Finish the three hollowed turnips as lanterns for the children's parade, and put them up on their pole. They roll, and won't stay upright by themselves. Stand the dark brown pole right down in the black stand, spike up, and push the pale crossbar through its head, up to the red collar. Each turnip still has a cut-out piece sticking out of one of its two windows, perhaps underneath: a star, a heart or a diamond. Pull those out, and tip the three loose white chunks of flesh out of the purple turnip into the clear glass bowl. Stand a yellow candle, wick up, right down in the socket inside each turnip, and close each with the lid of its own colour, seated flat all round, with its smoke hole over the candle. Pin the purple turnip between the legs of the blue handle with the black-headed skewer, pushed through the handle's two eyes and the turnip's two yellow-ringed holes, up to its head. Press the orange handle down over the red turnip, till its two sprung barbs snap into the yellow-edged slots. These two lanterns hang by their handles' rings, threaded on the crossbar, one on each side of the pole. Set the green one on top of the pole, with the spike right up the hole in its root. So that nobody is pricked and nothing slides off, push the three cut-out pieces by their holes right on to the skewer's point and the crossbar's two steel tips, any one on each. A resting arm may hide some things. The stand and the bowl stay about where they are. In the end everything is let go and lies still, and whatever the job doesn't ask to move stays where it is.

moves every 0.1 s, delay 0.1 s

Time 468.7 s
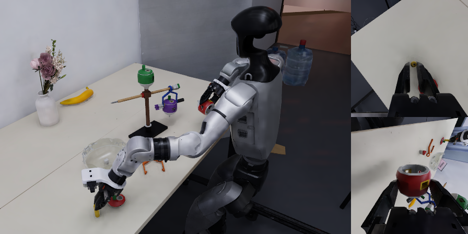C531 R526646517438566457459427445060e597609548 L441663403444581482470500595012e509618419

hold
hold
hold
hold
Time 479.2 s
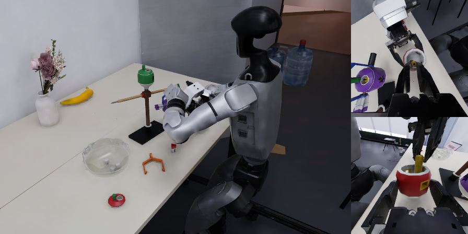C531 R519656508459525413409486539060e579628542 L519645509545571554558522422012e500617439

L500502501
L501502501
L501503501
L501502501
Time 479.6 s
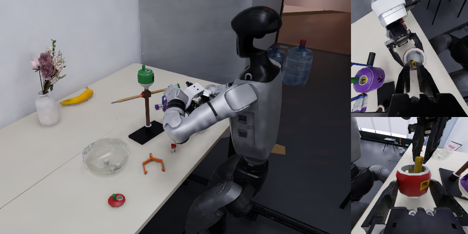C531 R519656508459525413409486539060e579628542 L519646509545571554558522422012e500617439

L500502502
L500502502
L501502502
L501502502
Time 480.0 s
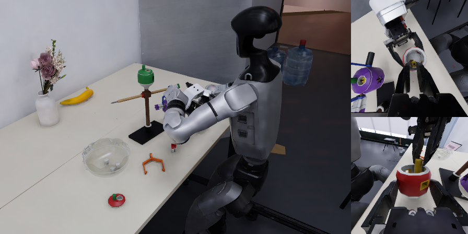C531 R519656508459525413409486539060e579628542 L519647509545571554558522422012e500618439

L501502502
L501504502
L501506502500499501490
L501507503
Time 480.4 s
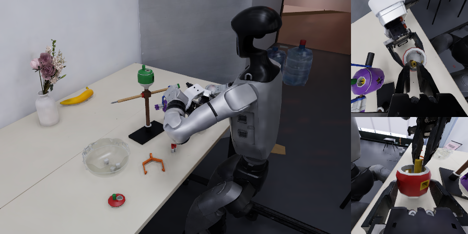C531 R519656509458526413409487539060e579628542 L519647510545571554558523422012e500618439

R500498499 L500500500500500500490
R500497498 L500500500
R500497498
R500498499
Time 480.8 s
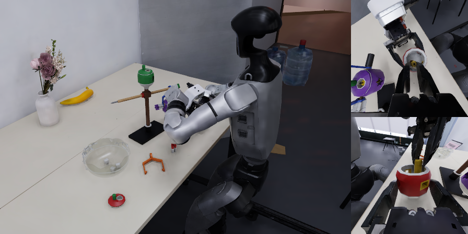C531 R519657509458526413409487539060e579628542 L520647510545571554557524421012e500618439

R500498499
R499498499 L499497499
R499498499 L499494498
R500498499 L499492496
L499491496500498500490
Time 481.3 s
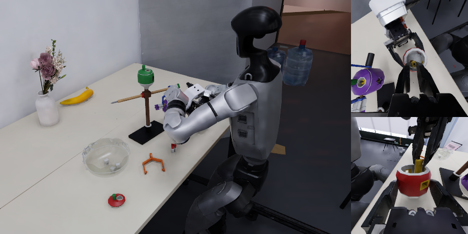C531 R519656508459525413409486539060e579628542 L519647510545571554558522422012e500618439

L500492498
R500502502 L500494500
R500502502 L500496501
R500502502 L500496501
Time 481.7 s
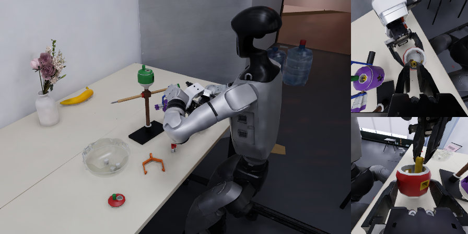C531 R519656508459525412409485538060e579628542 L519646509545572554559521422012e500617438

R500502502 L500497501
R500502502 L500497501
R500502502 L500497501
R500501502 L500497501
L500497501
L500497501
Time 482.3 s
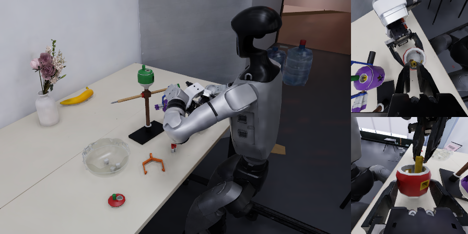C531 R519656508459525412409486539060e579628542 L519645509544572554559522423012e500617438

L501498501
hold
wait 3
L501500500499500502490
L502501500498500505490
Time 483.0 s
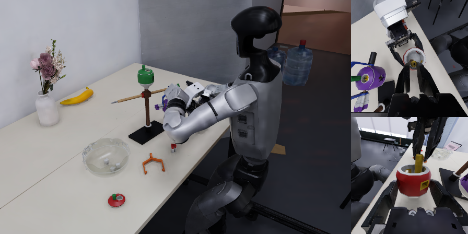C531 R519656508459525413409486539060e579628542 L519645509544571554559523423012e500617438

L502502500498500504490
L501503500
L500503500
L500502500
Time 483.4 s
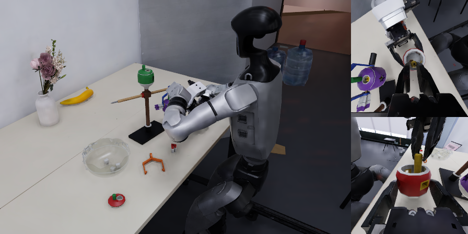C531 R519656508459525413409486539060e579628542 L520645509542574553558523422012e499616439

hold
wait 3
L500501501502501497490
L500501501504502494490
L499500501504502494490
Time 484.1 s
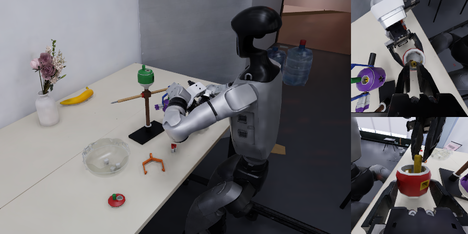C531 R519656508459525413409486539060e579628542 L520645509543573554558523422013e499616439

L499498501503501497490
hold
hold
hold
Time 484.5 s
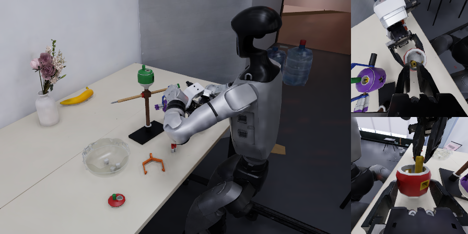C531 R519656508459525413409486539060e579628542 L519645509546570555558524422013e500618438

hold
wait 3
L500501501
L500501502
hold
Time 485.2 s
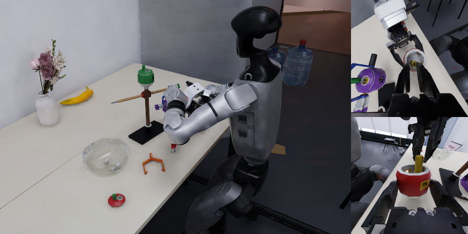C531 R519656508459525413409486539060e579628542 L519645509546569556558524422013e500618438

hold
hold
hold
hold
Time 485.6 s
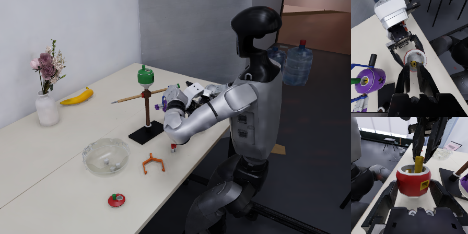C531 R519656508459525413409486539060e579628542 L520645510547569556558523422013e500618438

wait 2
L500501500
L500502499500500499490
L500502499
L501502500
L501502500
L501503500
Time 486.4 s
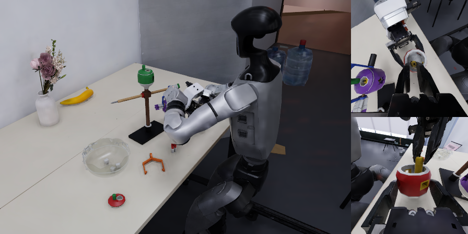C531 R519656508459525413409486539060e579628542 L520646510547569556558523422013e500618438

L501503500
L501503500
L501503500
L501504500
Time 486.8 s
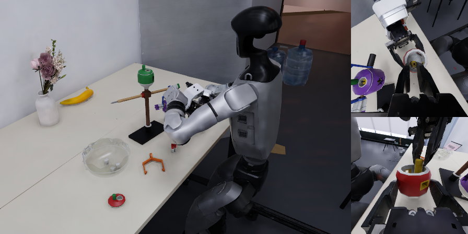C531 R519656508459525413409486539060e579628542 L520646510547569555558523422013e500618438

L501505501
L501506501
L501507501501500501490
L500507501
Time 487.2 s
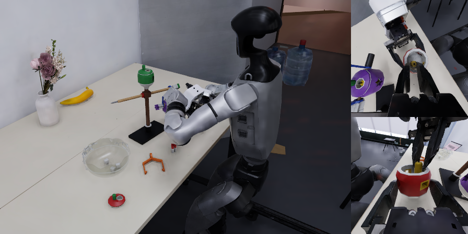C531 R519656508459525413409486539060e579628542 L520648511547569556558523422013e501619439

L501505501
L500503500
L500502499
L500502499
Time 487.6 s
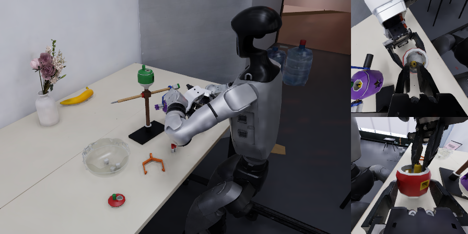C531 R519656509458526413409487539060e579628542 L520649511547569556558524422013e501620439

L500502499
L500502499
L499502499
hold
hold
hold
hold
L500500500
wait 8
L500500500500500500514
L500500500500500500505
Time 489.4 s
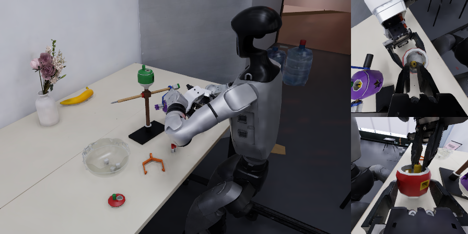C531 R519656509458526413409486540060e579628542 L520649511547568556558525422013e501620439

hold
hold
hold
hold
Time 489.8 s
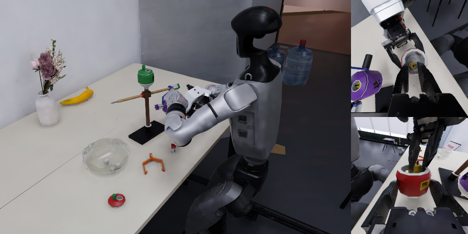C531 R519656509458525413409486540060e579628542 L520649511547568556557524422017e501619438

hold
L498486495
L498472489501497500500
L492475483502490499500
R498504504500503498490 L491484481503485498500
R498504504500503498490 L488494480504481497500
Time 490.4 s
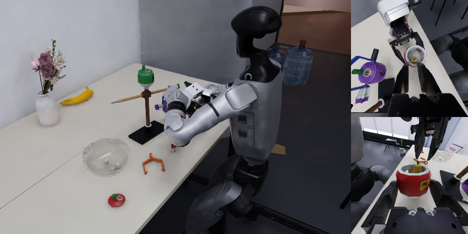C531 R520655507460524412408484537060e579628542 L517644506541569559564524427017e501617433

R499504503 L487495480505480498500
R500503503 L486496480505479498500
R500503503 L485496481505479499500
R500502503 L484495481505479499500
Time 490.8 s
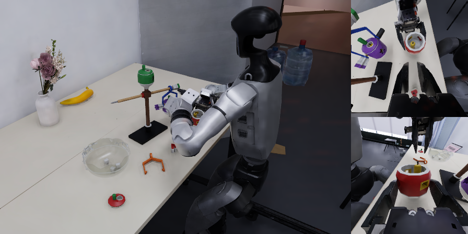C531 R519655508459524412409485538060e579628542 L511645497526567570583523448017e508615420

R500502502 L483495481505479499500
R500502502 L483494481506479499505
R500503502 L483494482506479499505
R500503503 L482494482506479499500
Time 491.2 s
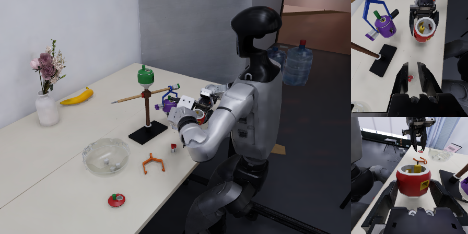C531 R519655508459524412409485538060e579628542 L505647488506565576594520474020e516611410

R500503503 L481493482505480499500
R500503503 L480494481505479499500
R500503502 L480494480505479500500
R500503502 L480496479505478499500
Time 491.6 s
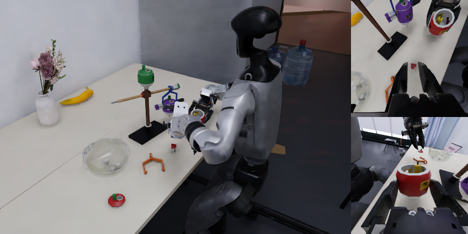C531 R519655508459524412409485538060e579628542 L498648479487563577598518502021e524609404

R500502502 L480496479504479499500
R500502502 L480498478504479498500
R500502502 L481501476503478497500
R500502502 L480502475502477497505
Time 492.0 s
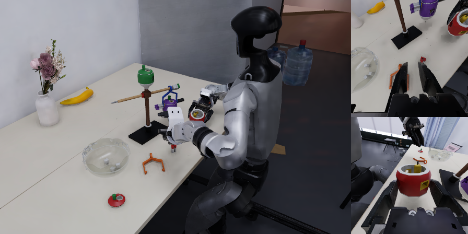C531 R519655508459524412409485538060e579628542 L491648471468560573594515529021e532610401

R500502502 L481503474502477497505
R500502502 L482504474502477496500
R500502502 L482505473502477496500
R500502502 L482506473502478496500
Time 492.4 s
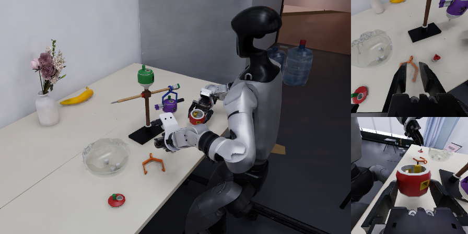C531 R519656508459524412409485538060e579628542 L484649462450559563582511555025e538613400

R500502502 L482507472502478495500
L482507472501477495500e503503500
L482507472501477495500
L483507472502477495500
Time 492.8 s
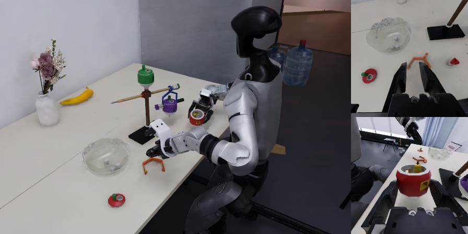C531 R519656508459525412409486539060e579629542 L477651452437561548564507576025e540615401

L482506472502477496500
L482507472502477495505
L483508472501477495505
L483508471501477495500
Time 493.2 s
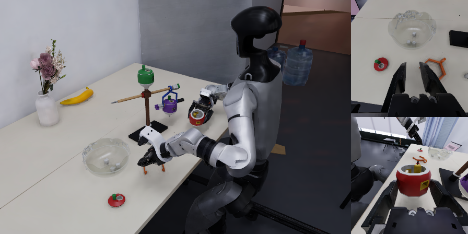C531 R519656508458525412409486539060e579629542 L469653442428563530541503591029e538618402

L484509471501477495500
L484510471501477495500
L484510471502477495500
L485510472501478495500
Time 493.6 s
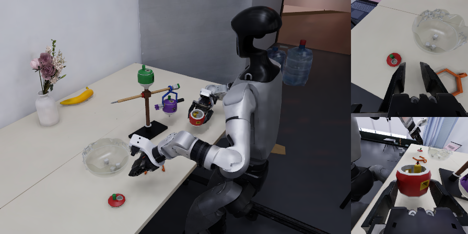C531 R519656508458525412409486539060e579629542 L462655432425565510514501599030e535621404

L488509476501481495500
L491508480500485496500
L496506488500491497500
L496504490500493498500
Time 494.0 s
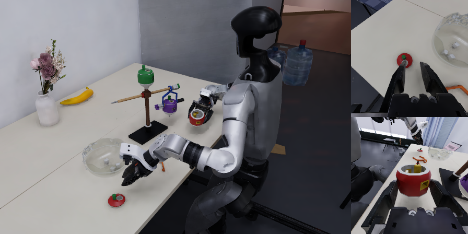C531 R519656508458525412409486539060e579629542 L458657424428569494492500600030e531624407

L496503492501493499500
L495502492501493499500
L495502493501494499500
L495501493500494499500
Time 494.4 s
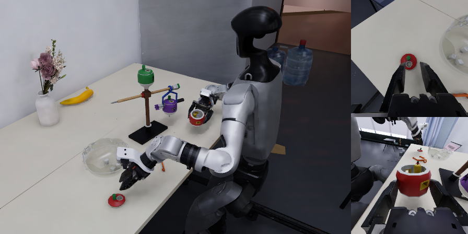C531 R519656508458525412409486539060e579629542 L456659421430570488483500599030e529625408

L495501493500494500500
L495500493500494500500
L497500495500496500500
L499500498
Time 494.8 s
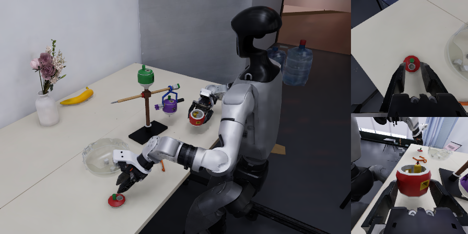C531 R519656508458525412409486539060e579629542 L455659419431571483476501597030e528625409

hold
hold
hold
hold
hold
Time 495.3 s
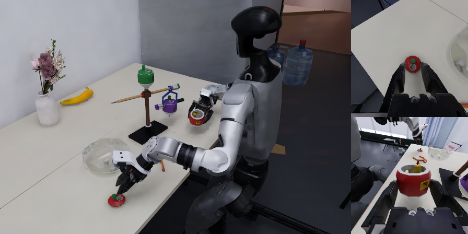C531 R519656508458525412409486539060e579629542 L454660418432571482475501597030e527625409

hold
L498507500
L497513500500501499500
L497516498
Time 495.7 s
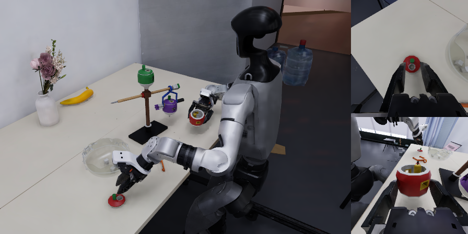C531 R519656508458525413409486539060e579629542 L454661419432571483476500597030e527626410

L498514497
L497511497
L495509497
L494508498500501500500
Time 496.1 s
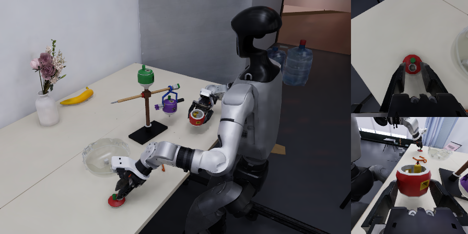C531 R519656508458525413409486539060e579629542 L453665418432572483476500597030e527627411

L495508497
L495507497
L495504497
L497503498
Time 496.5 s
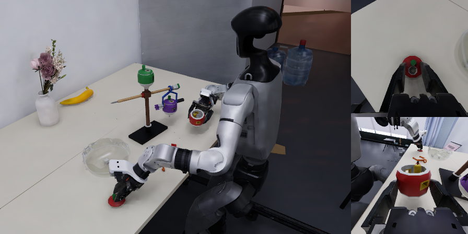C531 R519656508458525413409486539060e579629542 L452668418432572484477499597030e525627412

L499501498
hold
hold
L499500499499500500470
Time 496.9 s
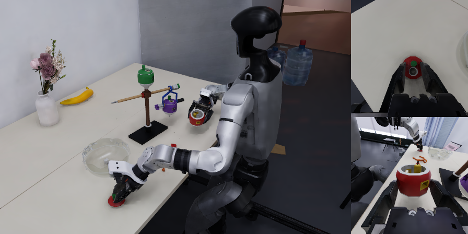C531 R519656508458525413409486539060e579629542 L451668418432572484477500597030e525627412

L499500499499500500470
L499500499499500500484
L499500499499500500490
L500500499499500500490
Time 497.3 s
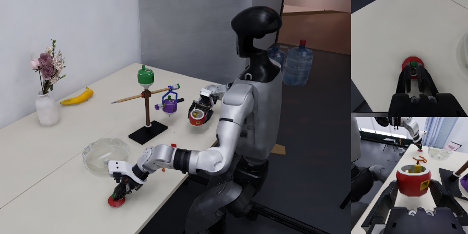C531 R519656508458525413409486539060e579629542 L451668418432572484477500597010e525627412

L500500499500500500490
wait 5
R511498489496495499490 L501486500
R521496479491491498490 L502471501499501501490
R529494471487488497490 L508471512501509504490
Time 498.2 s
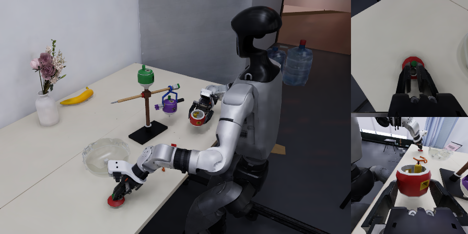C531 R521656507460523411408488538060e580629542 L451666417432572483476501597010e526626411

R530492470486487498490 L512478520503515507490
R530492469485487498490 L516484525504519509490
R530492468485486498490 L515483527504520511490
R520494478490491499490 L516483526503521511490
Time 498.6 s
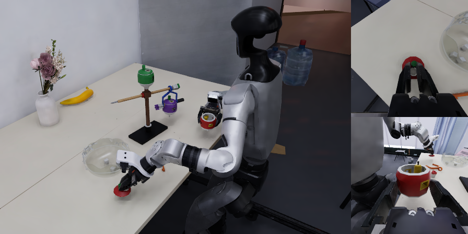C531 R531654498474509404404497526060e583631540 L457660422427568496493498600010e532623406

R510496488495495500490 L516483526503521511490
R504498495 L516484526504522511490
R503499497 L517485526504522510490
R502499497e497496504 L517485524503522509490
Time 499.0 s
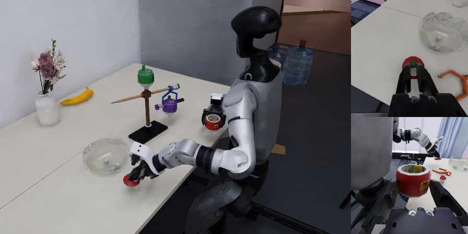C531 R534653494479504402402499521060e584632539 L463656430422560518519495598010e540621403

R502500497e496496504 L518486524502522509490
R502500497 L519487523502521508490
R502501497 L520488523502521508490
R502500498 L520488523502522507490
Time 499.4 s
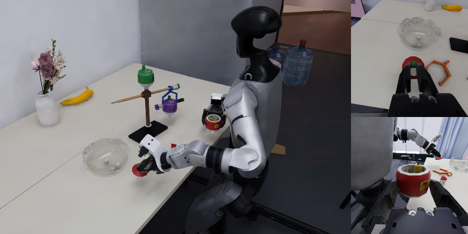C531 R535653494479504402402499521060e583631540 L470652438425552540544496590010e546618401

R502500498 L520488522502522506490
R502500498 L521490521501522505490
R502500498 L521490521501522505490
R502500498 L521490521501523505490
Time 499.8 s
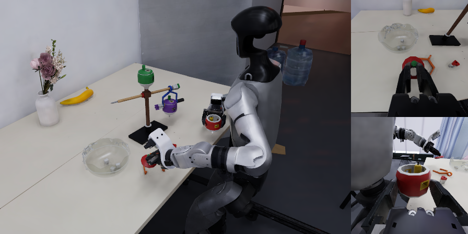C531 R535653494479504402402499521060e583631540 L477649446435547560567498575010e548615400

R501500498 L522491521500523504490
L522492520500522503490
Re497496504 L523494519500521503490
Re496496504 L523493519500522503490
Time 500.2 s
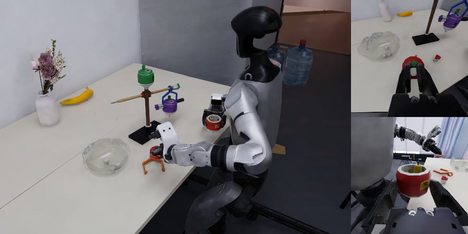C531 R535653494480503402402499520060e583631540 L484646453452544576585502553011e547613399

L524494519499522502490
L524494519499522501490
L524494519499522501490
L524493519499522501490
